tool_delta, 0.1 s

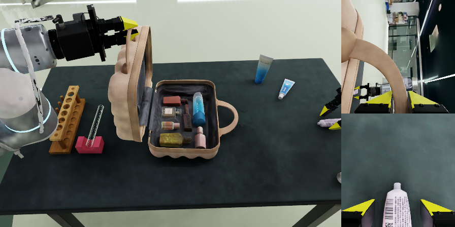R 527 676 533, -49 87 -6, -13 -1 99, 51. L -104 322 550, 94 2 35, 3 -100 -2, 14. Camera 699, -2 76 65, 100 3 0

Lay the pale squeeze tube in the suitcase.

R500499504500501500458 L500500500500500500486
